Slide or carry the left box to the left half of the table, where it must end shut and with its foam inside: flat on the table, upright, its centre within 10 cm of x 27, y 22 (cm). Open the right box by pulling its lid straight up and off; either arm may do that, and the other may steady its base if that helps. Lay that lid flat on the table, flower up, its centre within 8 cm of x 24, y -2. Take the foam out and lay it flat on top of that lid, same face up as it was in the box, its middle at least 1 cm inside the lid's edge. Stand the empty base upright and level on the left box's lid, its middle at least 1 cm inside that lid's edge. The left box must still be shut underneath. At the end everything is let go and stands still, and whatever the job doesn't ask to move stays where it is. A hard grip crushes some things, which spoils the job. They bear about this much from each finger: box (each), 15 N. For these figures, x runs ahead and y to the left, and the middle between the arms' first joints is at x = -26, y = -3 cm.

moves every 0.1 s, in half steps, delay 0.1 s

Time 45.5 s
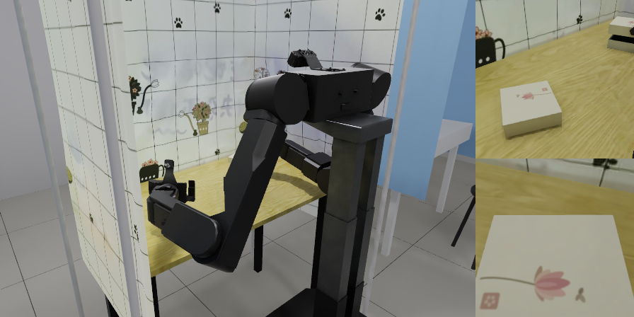C520 R509636620426551544551500586088e600625547 L450620514504517598600500496099e485600403

R497500497
hold
hold
R483502473500494500500
R469506446500488500500
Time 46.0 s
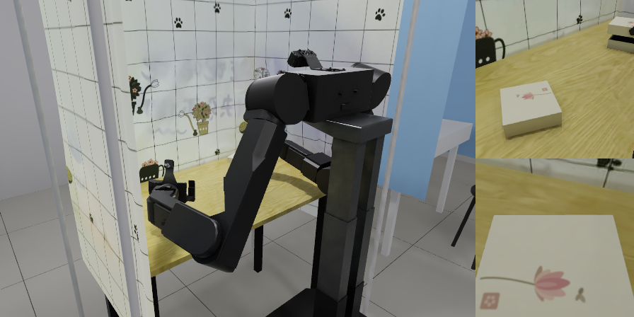C520 R508636619425550543550500586088e600626546 L450620514504517598600500496099e485600403

R462508433500486500500
R462514424498484499500
R467522424498482496500
R471520429501484496500
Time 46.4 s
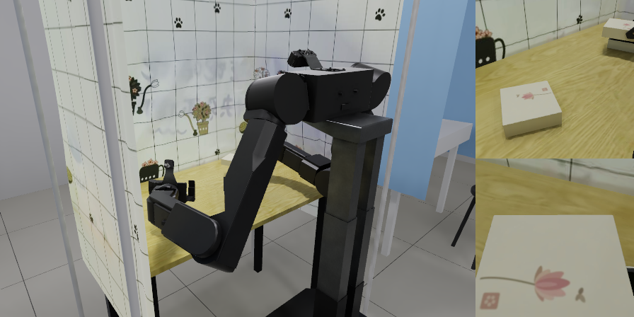C520 R500635609420549536542502591088e597626543 L450620514504517598600500496099e485600403

R469518428501484496500
R467518424500484497500e506502492
R467518426500484497500e508502496
R475528436501484496500
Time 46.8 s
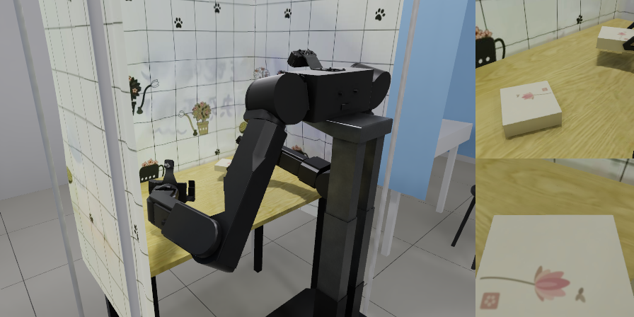C520 R493636596418549528533501595088e597627541 L450620514504517598600500496099e485600403

R487534453500490497500
R489542457498492496500
R492540465498494493500
R496546473497496495500e512500505
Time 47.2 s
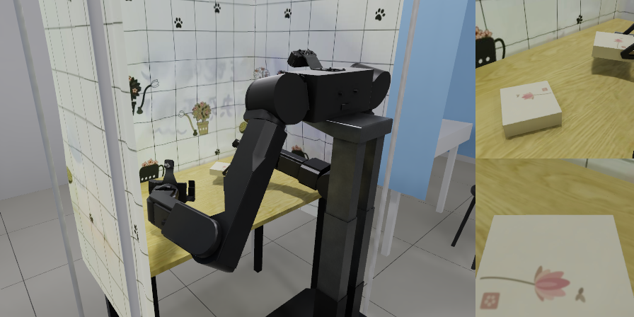C520 R489637589415547524527500596088e596627540 L450620514504517598600500496099e485600403

R501546483497498495500e515498510
R510554485498496490500
R517550498499500492500
R518548500500500490500
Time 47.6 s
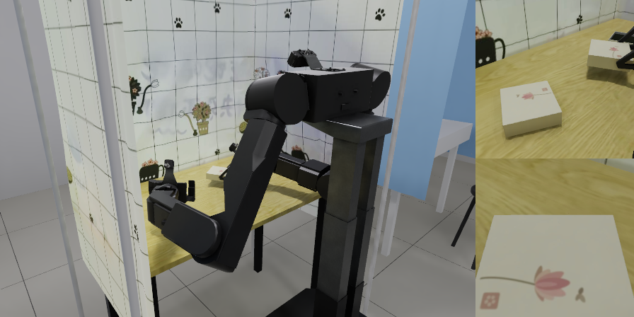C520 R485640585414546521525502597088e596627540 L450620514504517598600500496099e485600403

R518550497500500490500
R518552497500500490500
R519552495500500490500e523498513
R520544498500500490500e523498516
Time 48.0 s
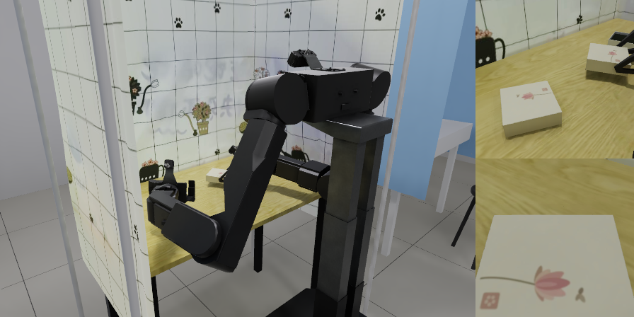C520 R485643584414546522526502597088e596627540 L450620514504517598600500496099e485600403

R524540499500496490500
R533538514500500490500
R534538518503500490500
R533536520503500490500
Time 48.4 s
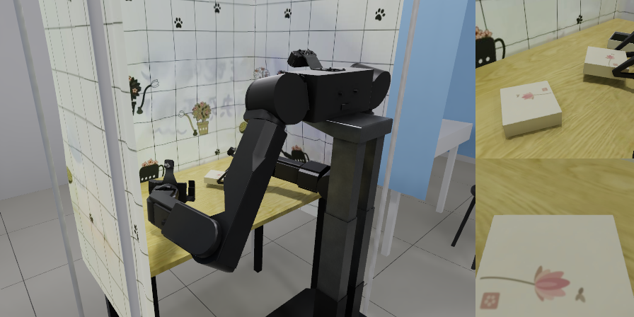C520 R483643582414546521525503597088e596627540 L450620514504517598600500496099e485600403

R534538518503502487500
R525530513502502491500
R510514500
R506508499
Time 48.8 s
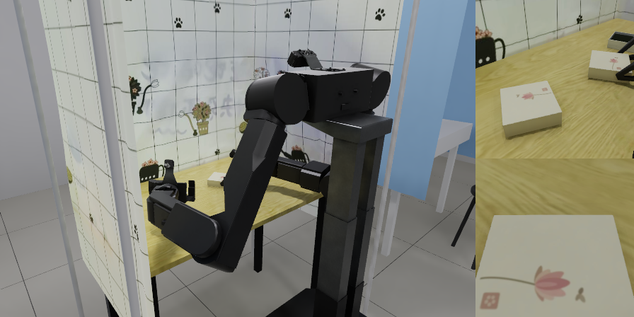C520 R487647584416549522526501597088e598627542 L450620514504517598600500496099e485600403

R504504501
R504504501
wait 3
R503502500500500500514
R502502501500500500513
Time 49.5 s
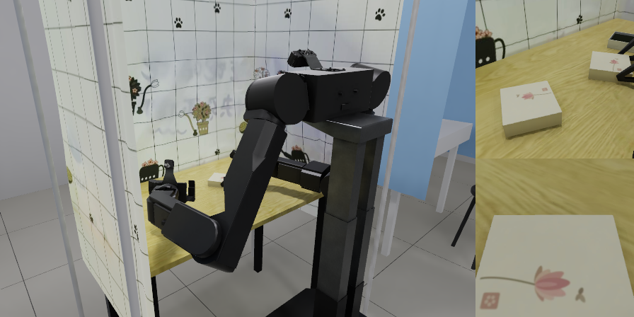C520 R487647584416549522525501597090e599627542 L450620514504517598600500496099e485600403

R500500500500500500508
R496496502
R496496502
R496496502
R500462500
R504430498
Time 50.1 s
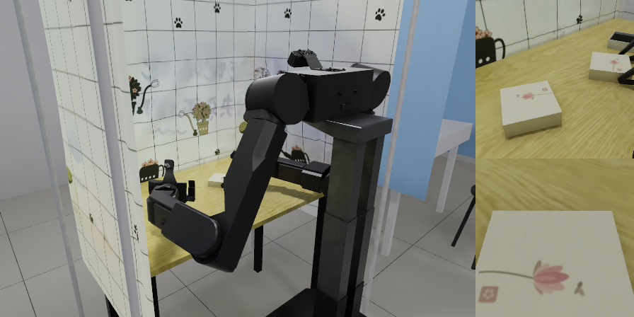C520 R488649584417551522525501597099e599627541 L450620514504517598600500496099e485600403

R524424515502504507500
R547444531504510511500
R566480536502512504500
R573492534502512501500
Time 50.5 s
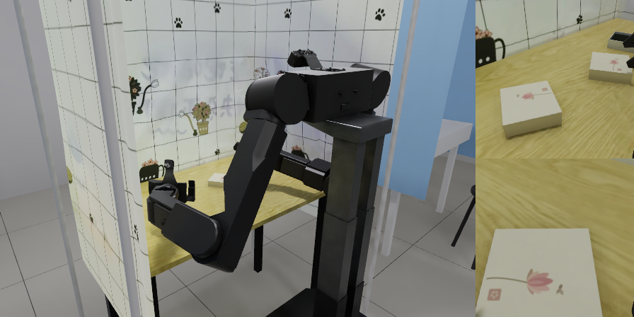C520 R493640586417550524528500596099e602627541 L450620514504517598600500496099e485600403

R566480534503514505500
R559476533502512507500
R564480532501512506500
R567480538503512505500
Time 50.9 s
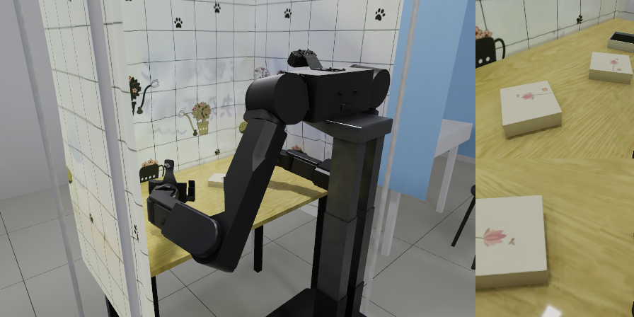C520 R506640592419550530535501594099e612627539 L450620514504517598600500496099e485600403

R563480534503512505500
R566482534502512504500
R566478534502512507500
R564480532505512504500
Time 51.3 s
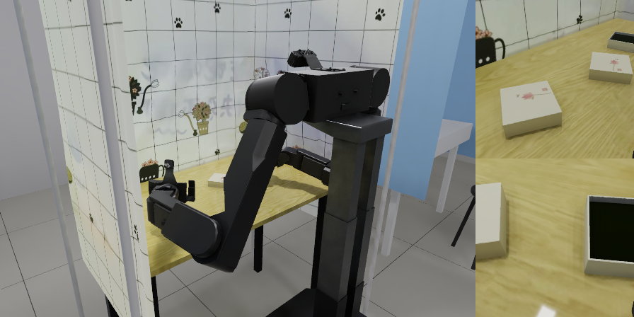C520 R518639598420548537542501591099e619626537 L450620514504517598600500496099e485600403

R557486537503512503500
R546486535501512506500
R534488531502510504500
R508500522
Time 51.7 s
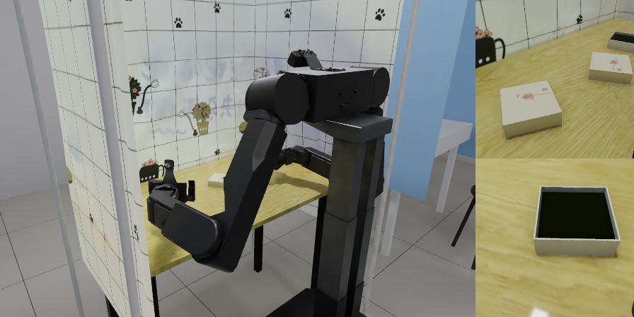C520 R528638605423547544549501587099e625625537 L450620514504517598600500496099e485600403

R487506515
R480514515
R479510516
R477506509
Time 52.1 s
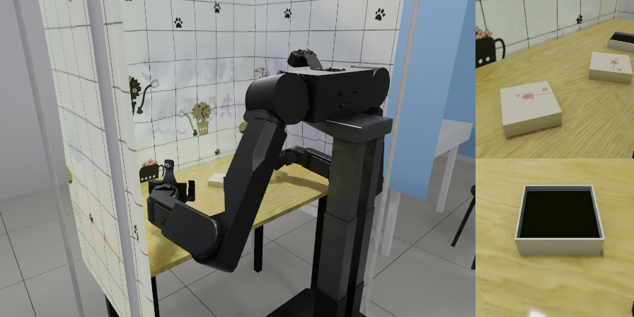C520 R528639608424546545551500586099e625625538 L450620514504517598600500496099e485600403

R478506505
R476504504
R476504504
R473502504
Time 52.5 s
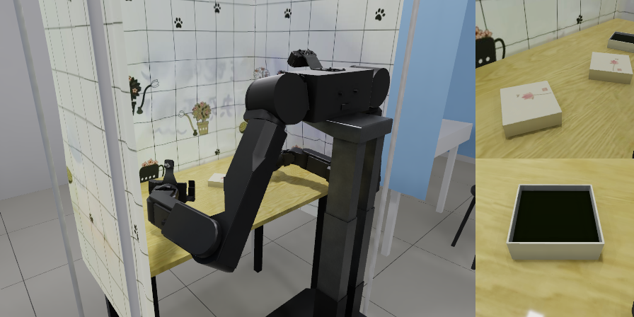C520 R526641610424546545551500586099e623625540 L450620514504517598600500496099e485600403

R479502501
R481498498
R484496494
R482494493
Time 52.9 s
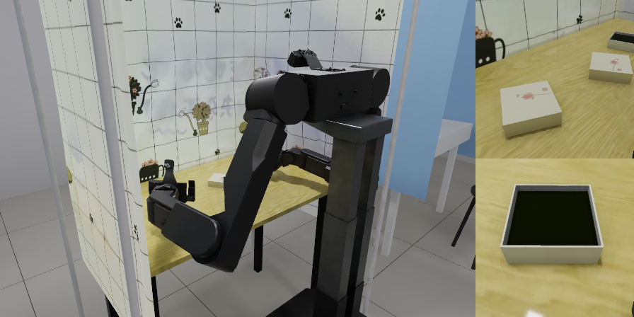C520 R525642612424547546551499586099e622625541 L450620514504517598600500496099e485600403

R482494493
R482494493
R485494493
R486498491
R489500491
R494500495
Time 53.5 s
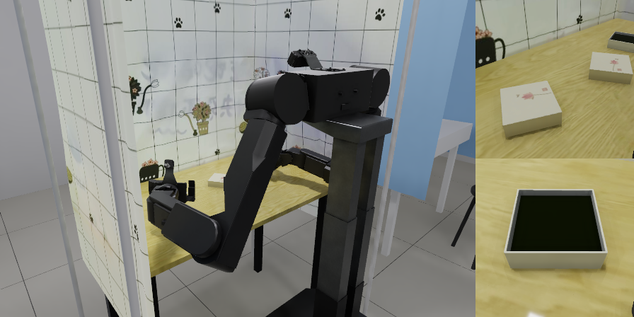C520 R524642611424546545551500586099e621625541 L450620514504517598600500496099e485600403

hold
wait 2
R483510514
R470518527
R466520529
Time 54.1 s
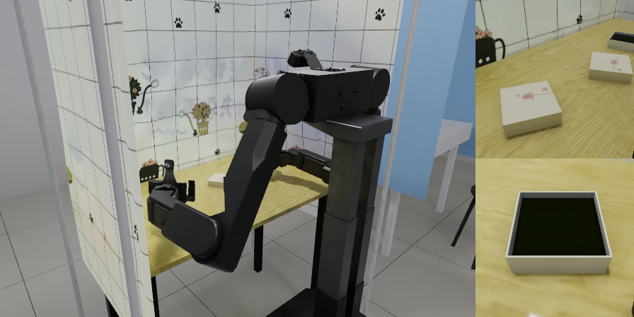C520 R521642612423545546551500586099e619625542 L450620514504517598600500496099e485600403

R473520520
R481522513
R484518510
R485512509
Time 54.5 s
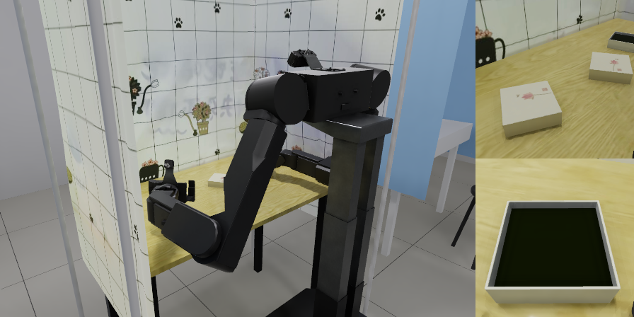C520 R516645617423545545551501586099e614625546 L450620514504517598600500496099e485600403

R488508508
R491508505
R491506505
R489508504
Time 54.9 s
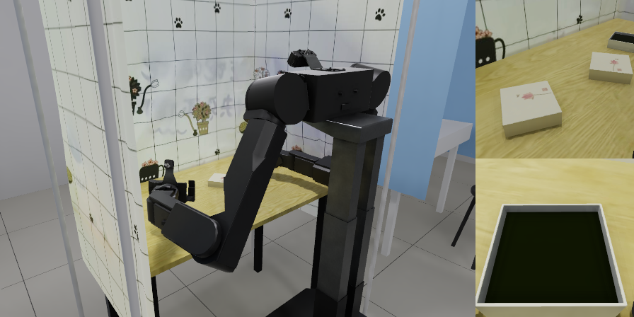C520 R514647618423546545551501586099e612625548 L450620514504517598600500496099e485600403

R489508504
R493506502500500500495
R499502502500500500495
R500500500500500500495
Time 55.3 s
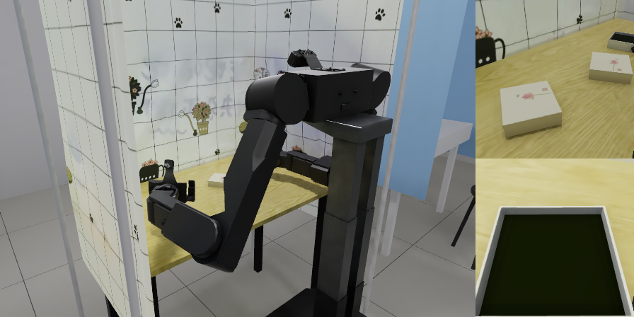C520 R513648619423545545551501586096e610624549 L450620514504517598600500496099e485600403

R500500500500500500495
R500500500500500500495
R500500500500500500495
R500500500500500500495
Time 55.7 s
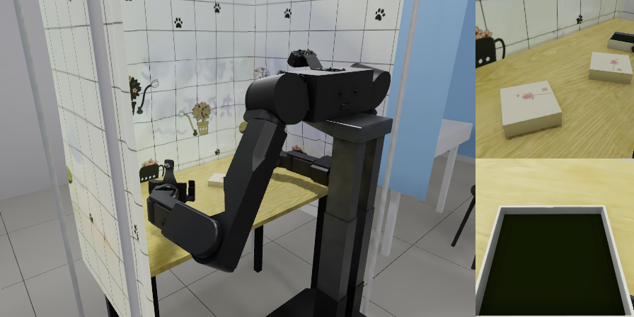C520 R513648619423545545551501586088e610624549 L450620514504517598600500496099e485600403

R500500500500500500495
hold
hold
hold
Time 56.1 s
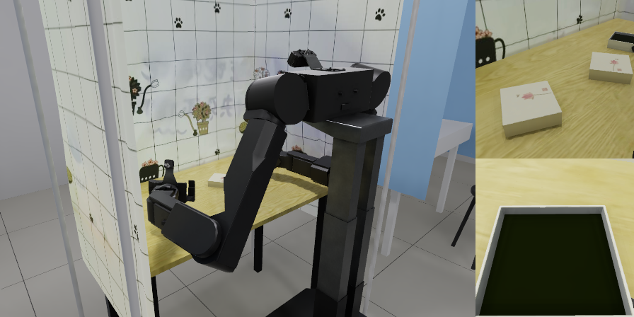C520 R513648619423545545551501586084e610624549 L450620514504517598600500496099e485600403

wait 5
R498474499512496492495
R498448499524492484495
R494442492532488483495
R493446496538488485508
R497462497538490485500
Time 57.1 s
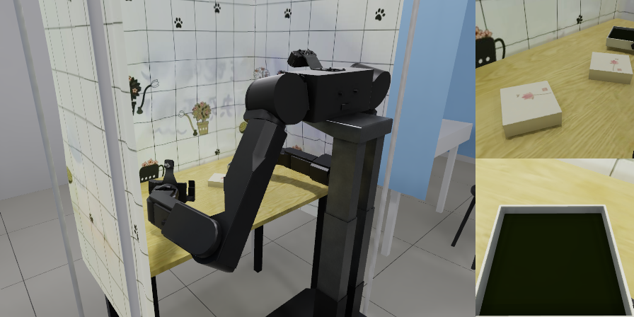C520 R509643616426547548546484587083e610624550 L450620514504517598600500496099e485600403

R502468501540492483500
R503472503539492481500
R504474501539490481500
R505472504539490481500
